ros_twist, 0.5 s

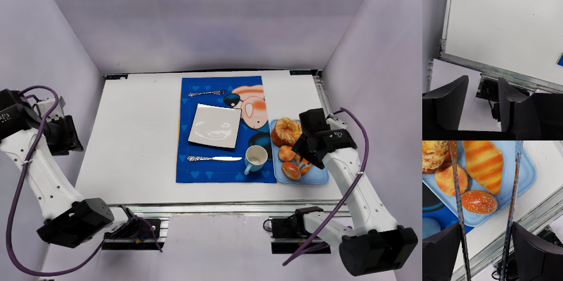R 216 -325 175, 36 -37 -86, -66 -75 5, 62. L 198 435 288, 40 11 -91, 27 -96 0, 39. Camera -110 -1 898, 48 2 -88, 0 -100 -2

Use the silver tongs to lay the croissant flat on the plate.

right_twist: {linear: {x: -0.002, y: 0.000, z: -0.002}, angular: {x: 0.00, y: 0.01, z: 0.00}}
right_gripper: {position: 0.062}
left_twist: {linear: {x: 0.000, y: 0.000, z: -0.001}, angular: {x: 0.00, y: 0.00, z: 0.00}}
left_gripper: {position: 0.040}
